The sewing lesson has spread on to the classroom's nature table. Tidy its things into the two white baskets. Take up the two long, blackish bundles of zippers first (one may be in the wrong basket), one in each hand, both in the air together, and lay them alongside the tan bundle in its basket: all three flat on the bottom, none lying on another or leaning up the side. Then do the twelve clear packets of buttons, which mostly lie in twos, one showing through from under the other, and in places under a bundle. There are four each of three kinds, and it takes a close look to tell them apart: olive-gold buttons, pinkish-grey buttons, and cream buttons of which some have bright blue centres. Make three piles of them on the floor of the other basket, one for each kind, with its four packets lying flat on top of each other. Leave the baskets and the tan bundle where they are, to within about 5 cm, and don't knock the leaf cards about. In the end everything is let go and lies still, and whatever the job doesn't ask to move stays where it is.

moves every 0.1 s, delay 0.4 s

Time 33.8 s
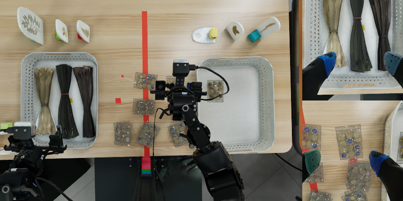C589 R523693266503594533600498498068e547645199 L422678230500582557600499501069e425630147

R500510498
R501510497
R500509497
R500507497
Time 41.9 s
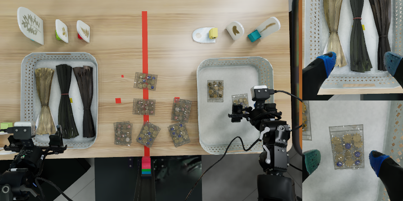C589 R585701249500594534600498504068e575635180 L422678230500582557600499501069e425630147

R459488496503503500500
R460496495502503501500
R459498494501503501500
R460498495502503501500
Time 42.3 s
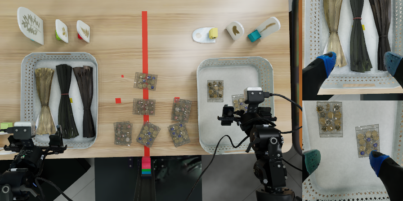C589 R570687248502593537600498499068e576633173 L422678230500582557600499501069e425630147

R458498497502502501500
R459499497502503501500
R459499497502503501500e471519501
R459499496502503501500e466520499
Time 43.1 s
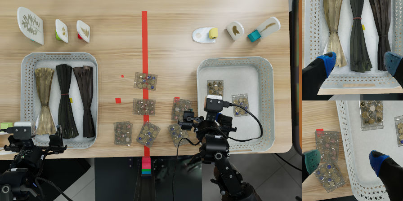C589 R541685243508591541599497488068e564643173 L422678230500582557600499501069e425630147

R496516497
R500517497
R500513497500501500500e484502491
R500511497e483502490
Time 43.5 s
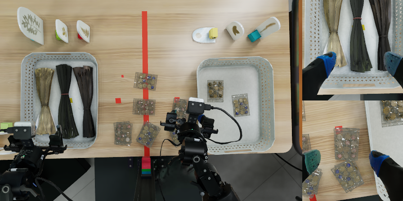C589 R530688242506590543599499487068e554648172 L422678230500582557600499501069e425630147

R500510497
R501509498
R501508498
R500509498
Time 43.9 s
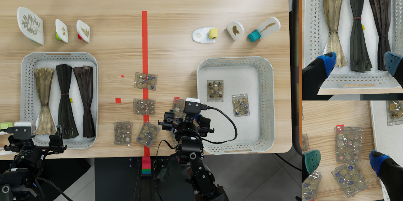C589 R529693242506590543599500487068e548649169 L422678230500582557600499501069e425630147

R500506498e493501497
R500503498e493500497
R501501498
R502501498
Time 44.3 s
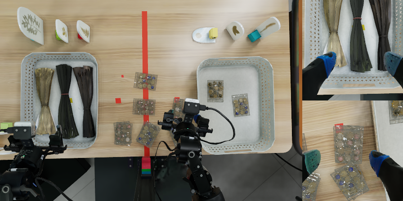C589 R529696242507590543599499486068e546650168 L422678230500582557600499501069e425630147

R502501498
R502501499
hold
hold
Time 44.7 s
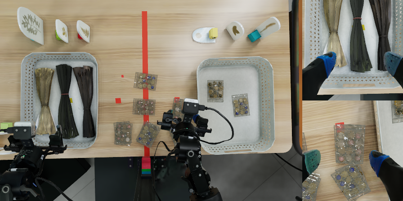C589 R529697242506590543599500486068e544650167 L422678230500582557600499501069e425630147

hold
R501515499500501500500
R501530499500502500500
R501539495498502500500
R501526495
R502513497
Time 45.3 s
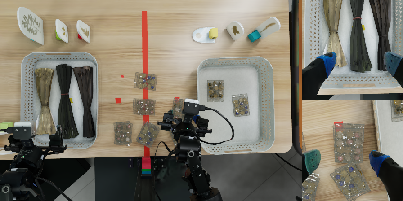C589 R530697242507590543599500486068e544650167 L422678230500582557600499501069e425630147

R500503501500501500460
R500501501500501500460
R499500501500500501460
R500500501500500500460
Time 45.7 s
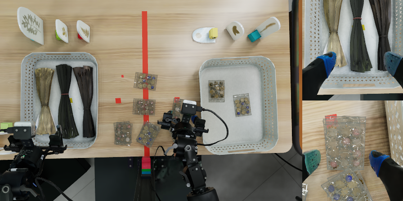C589 R530708240508590542599499484068e542650167 L422678230500582557600499501069e425630147

R500500501500500500460
R500500501500500500460
R501482500
R502463500
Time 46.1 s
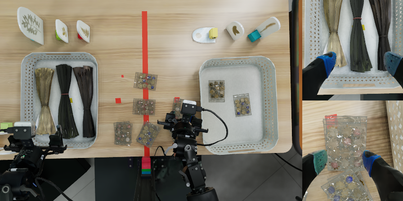C589 R530709241508590542599499484049e542650167 L422678230500582557600499501069e425630147

R504451503
R505451502
R503470501
R501487502
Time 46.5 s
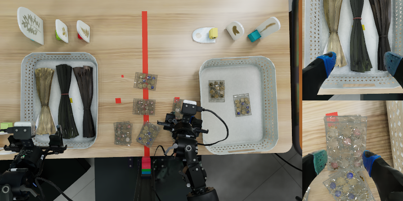C589 R530705240507591540599499483049e542650167 L422678230500582557600499501069e425630147

R500498500
hold
R515499496500498501490
R529499491501496502490
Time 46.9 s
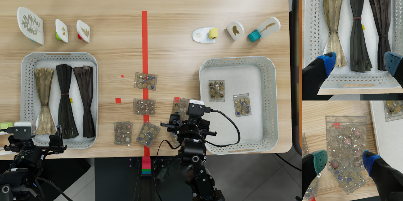C589 R531691241507591542599500483049e546649166 L422678230500582557600499501069e425630147

R536499490501496500490
R535499489500496500490
R535498490500495500490
R535499490501496499490
R533503490501496500490
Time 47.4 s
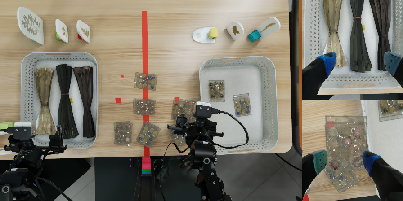C589 R536691239504591542599502486049e549648164 L422678230500582557600499501069e425630147

R534507488500495500490
R531508489499497499490
R524518491
R517526494499499500490
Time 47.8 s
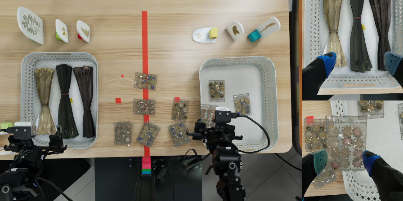C589 R549691236500590543600503493049e558643159 L422678230500582557600499501069e425630147

R515526493
R510522495
R506518498
R503516499
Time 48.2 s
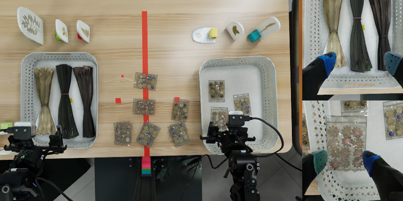C589 R560696233498590544600504498049e562640156 L422678230500582557600499501069e425630147

R502514500
R501512500
R500509500
R500508500
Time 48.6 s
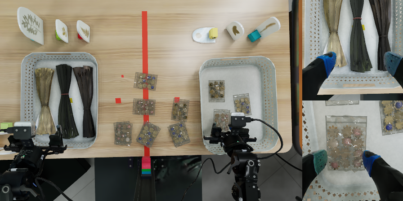C589 R565704231498591542600503498049e562640156 L422678230500582557600499501069e425630147

R499508501
R499506500
R498505500
R499505501
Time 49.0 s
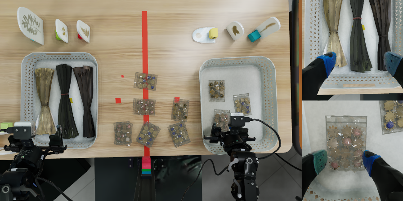C589 R566708231498591542600503498049e562641157 L422678230500582557600499501069e425630147

R498504501501499501521
R498502501501499501521
R498501500500500501518
hold
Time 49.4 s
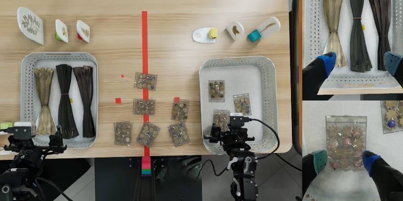C589 R566710231498591542600503498049e562641158 L422678230500582557600499501069e425630147

hold
hold
hold
hold
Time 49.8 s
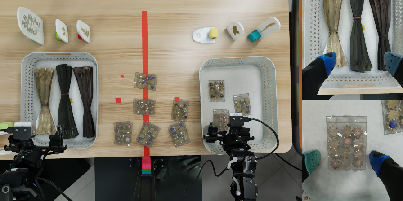C589 R566711231498590543600503498069e562641158 L422678230500582557600499501069e425630147

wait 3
R500477500
R500454500
R492444502501496498500
R482448500499493497500
R469465496497490499500
R466477496497489498500
R469487495496490498500
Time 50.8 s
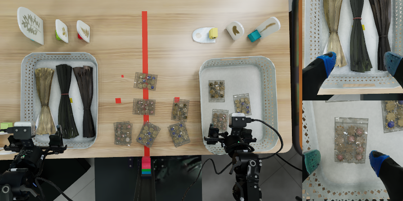C589 R565701231497591541600505498069e563640156 L422678230500582557600499501069e425630147

R467492497497489498500
R466495498497488498500
R464498496497489499500
R464499497497490498500
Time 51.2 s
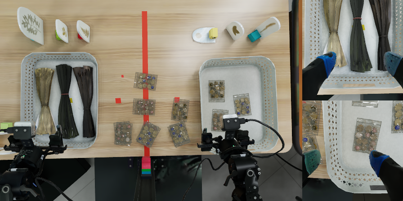C589 R554689229494593536600503510069e565638155 L422678230500582557600499501069e425630147

R462501495496489498500
R466500497497490499500e498507516
R474508498498492499500e499505513
R481515499499494499500
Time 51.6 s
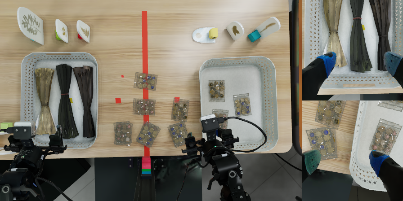C589 R541688226493595530597500524069e564640159 L422678230500582557600499501069e425630147

R490513497499497499500
R495513498
R499514500
R500516498
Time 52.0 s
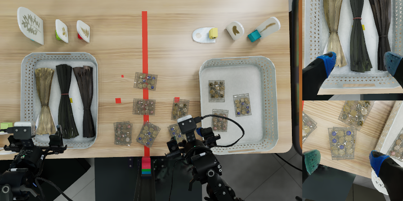C589 R529690225491596525593499536069e562643163 L422678230500582557600499501069e425630147

R500513498e502500503
R500511498e503499503
R501509499
R502508500
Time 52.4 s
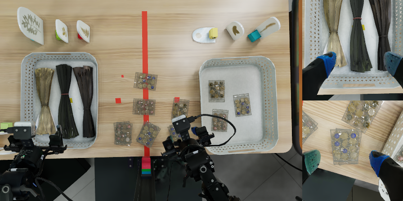C589 R527695225491596525593499537069e561644164 L422678230500582557600499501069e425630147

R502508500499499499500
R501508500
R501505501
R500502500
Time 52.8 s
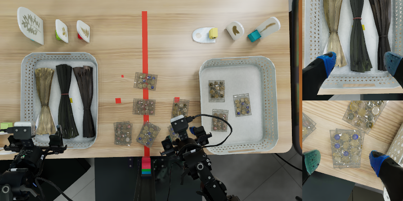C589 R527700224491596525593499537069e561644164 L422678230500582557600499501069e425630147

hold
hold
hold
hold
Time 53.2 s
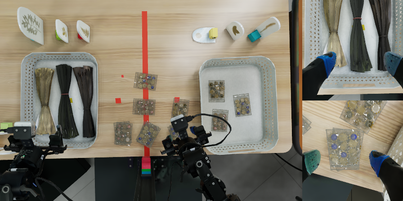C589 R527702224492597524593498538069e560644165 L422678230500582557600499501069e425630147

R497512500501500501500
R494524501502500502500
R496521497
R500512497
R501504500500500500460
R500502499500500500460
R500500500500500500460
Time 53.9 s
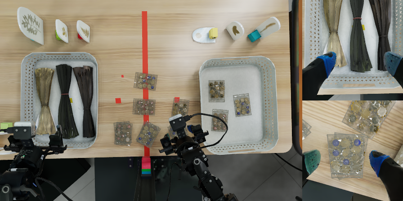C589 R526706225490596526593499538069e559645165 L422678230500582557600499501069e425630147

R500500500500500500460
R500500499500500500460
R500500499500500500460
R500500499500500500460
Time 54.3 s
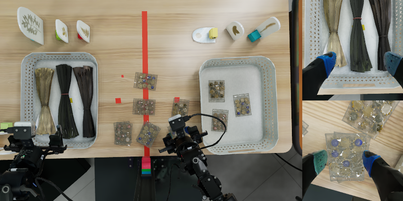C589 R526709224490596526593499538048e558645165 L422678230500582557600499501069e425630147

R503481501
R506463502
R510452506
R515452507501500501490
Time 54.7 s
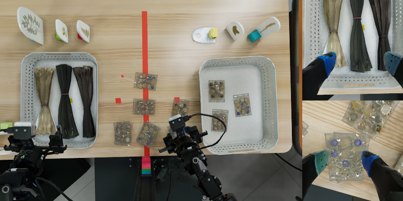C589 R526709224490596526593499538047e559645165 L422678230500582557600499501069e425630147

R510471505
R506489505
R501498501
hold
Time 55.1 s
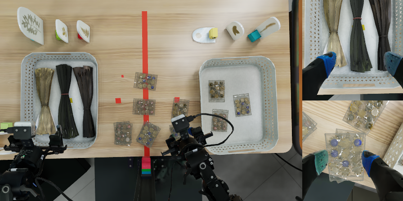C589 R527696225489596524592501539047e562643165 L422678230500582557600499501069e425630147

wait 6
R513496505500502500490
R527492511500504500490
R528492512501504498490
R528496513501504498490
R530501512500504500490e515490506
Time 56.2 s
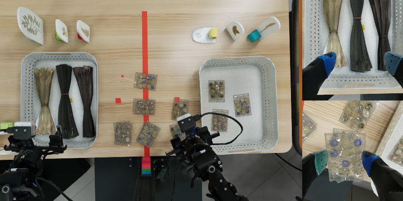C589 R529691226489596525592501538047e564642165 L422678230500582557600499501069e425630147

R538502515501506499490e517488507
R539505516501505498490
R537508515500505499490
R536510514500505499490
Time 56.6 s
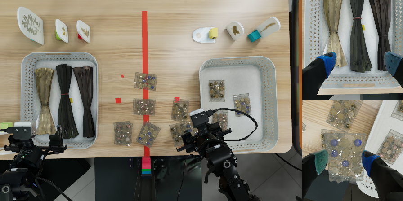C589 R539689230489596525594502535047e569640167 L422678230500582557600499501069e425630147

R536511514500504499490
R535513514500504499490
R536514514500504499490
R535514513500504500490
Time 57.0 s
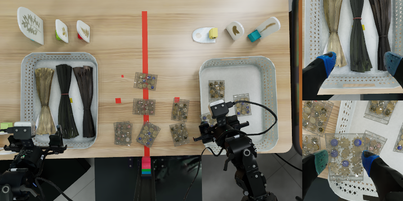C589 R552691236491596526596501529047e573636170 L422678230500582557600499501069e425630147

R536514513500504499490
R535514513500504499490
R532513512500503500490
R527512510499503500490
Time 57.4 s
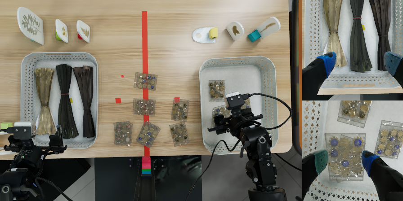C589 R565696242493596527597500526047e574636174 L422678230500582557600499501069e425630147

R522510508499503499490
R517509507
R513508504
R507506502
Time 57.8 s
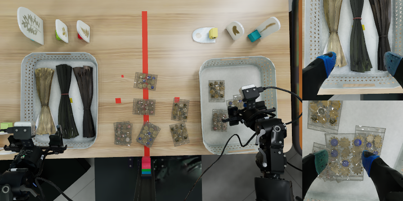C589 R577700248493596528597500522047e574636180 L422678230500582557600499501069e425630147

R503507502
R502508502
R501509501500501501490
R502509501
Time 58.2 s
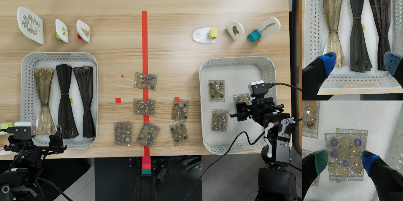C589 R584703251496596528598499520047e574635185 L422678230500582557600499501069e425630147

R501508500
R500507500
R499507500
R498505500500500500523
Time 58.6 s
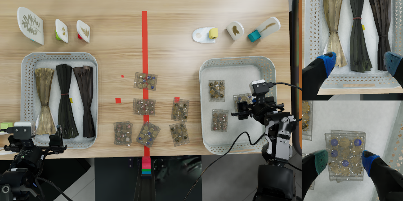C589 R586705251495596528598499520047e574635187 L422678230500582557600499501069e425630147

R498503500500500500523
R498502500500500500520
R498502499
R498502499
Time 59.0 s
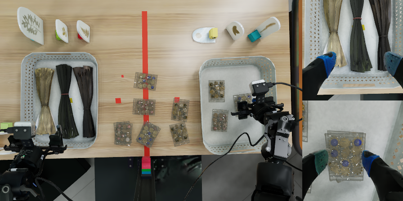C589 R587707252495596528598499519047e573636188 L422678230500582557600499501069e425630147

R498503499
R498502500
hold
hold
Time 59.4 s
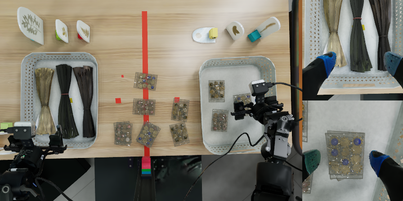C589 R587707252495596528598499519069e573636188 L422678230500582557600499501069e425630147

hold
hold
R500477500
R500454500
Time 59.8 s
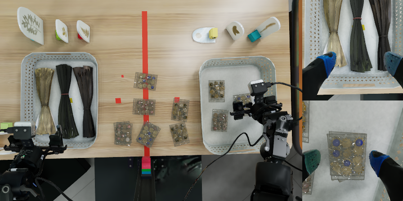C589 R586707252495596528598499520069e573636188 L422678230500582557600499501069e425630147

R485449501504503500500
R467458499506506499500
R455479493504505501500
R457490494504504501500
R461495494504505501500
R461497494504505501500
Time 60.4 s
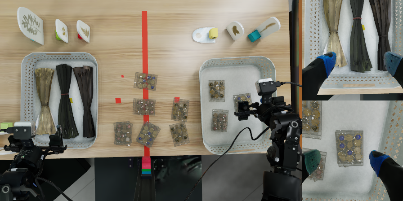C589 R585694252497596529599499515069e576633183 L422678230500582557600499501069e425630147

R460499494504505501500
R459500493504505501500
R459500493504505501500
R460500493504505501500
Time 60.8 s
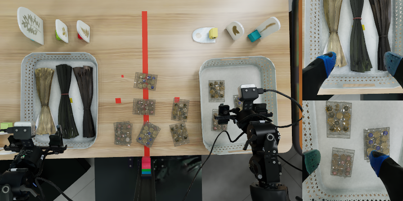C589 R567689249499594535600499506069e573637175 L422678230500582557600499501069e425630147

R459500493503505501500
R459500493503505501500
R459500494504505501500
R460500493504506500500e464514493
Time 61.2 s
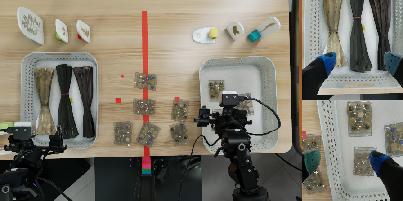C589 R553689246503591541600498496069e567641172 L422678230500582557600499501069e425630147

R464508493502505501500e459513490
R469515493501504502500
R484513495
R493515496
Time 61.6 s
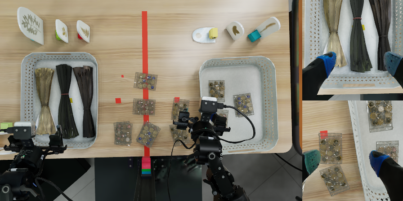C589 R539689244508589545599497488069e558646170 L422678230500582557600499501069e425630147

R498516499e482501493
R499517497e481501492
R499515496
R502511499
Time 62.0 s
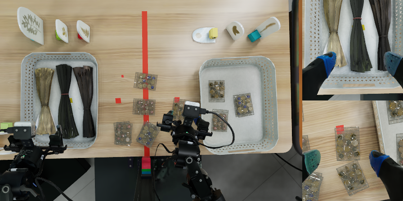C589 R529692242509588547599499483069e547649167 L422678230500582557600499501069e425630147

R500510499
R500509499
R500509499
R500508499
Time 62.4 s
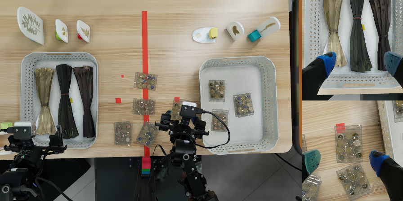C589 R528698241509588547599498483069e543649165 L422678230500582557600499501069e425630147

R500506499
R500503500
hold
hold
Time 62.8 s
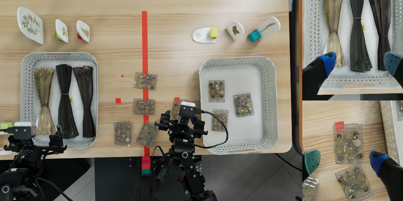C589 R528700241510588547599498483069e542649165 L422678230500582557600499501069e425630147

hold
hold
R503508505499500500500
R505516510498499499500
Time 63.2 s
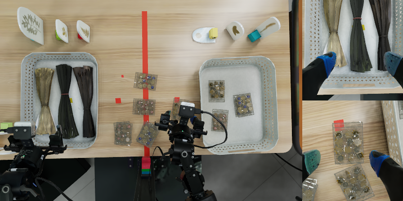C589 R528702241510588547599498483069e542650165 L422678230500582557600499501069e425630147

R505521509
R502523505
R500518500
R501510500
R501502502500499499460
R500500501500499499460
